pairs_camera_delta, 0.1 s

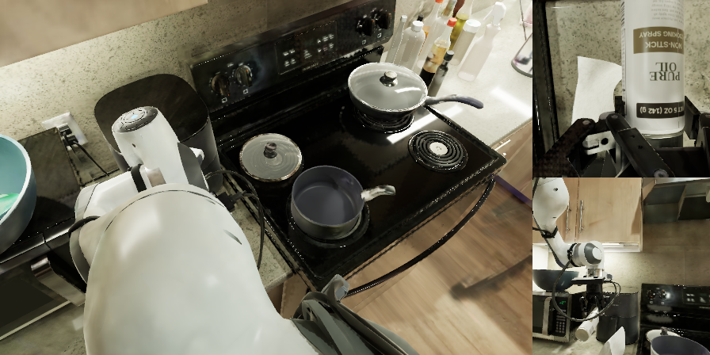R -149 127 763, 13 62 77, -84 48 -25, 52. Camera 883, 0 -60 -80

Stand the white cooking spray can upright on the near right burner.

position x=+34 y=-26 z=-26 rotation rx=+4.4 ry=-4.0 rz=+1.3 grip=-40
